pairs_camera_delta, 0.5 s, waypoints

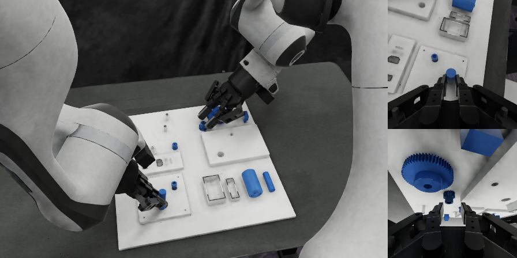R 36 -28 952, -69 68 24, 42 65 -63, 31. L -80 147 778, 50 51 70, 42 56 -71, 15. Camera 720, 0 -69 -73

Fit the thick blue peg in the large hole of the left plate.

R: position x=-2 y=-1 z=+7 rotation rx=+1.1 ry=+0.0 rz=+0.3 grip=-1 | L: position x=+1 y=-2 z=+5 rotation rx=+0.0 ry=+0.0 rz=-0.1 grip=-14
